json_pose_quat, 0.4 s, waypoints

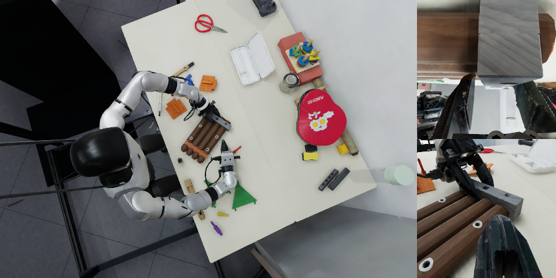R 363 -27 63, 25 95 -17, 97 -25 0, 0. L 375 89 35, 39 -59 -71, 84 55 -1, 37. Camera 240 -160 1040, 7 17 -98, 93 -37 0
{"right": {"position": [0.363, -0.027, 0.063], "rotation": [0.395, -0.606, -0.467, -0.508], "gripper": 0.000}, "left": {"position": [0.375, 0.089, 0.035], "rotation": [0.336, 0.437, 0.814, -0.185], "gripper": 0.037}}

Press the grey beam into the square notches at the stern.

{"left": {"position": [0.373, 0.096, 0.055], "rotation": [0.340, 0.438, 0.813, -0.178], "gripper": 0.038}}
